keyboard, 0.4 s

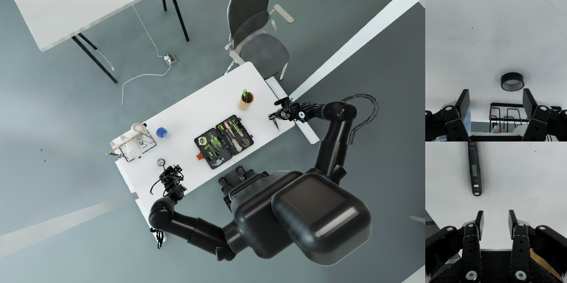R 402 1104 348, -15 95 26, -92 -4 -40, 36. L -278 1086 -23, -33 86 39, -76 0 -65, 69. Camera 1180, -1 99 15, 100 1 0

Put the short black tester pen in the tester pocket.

R> d15 f1 w5 e1 x1
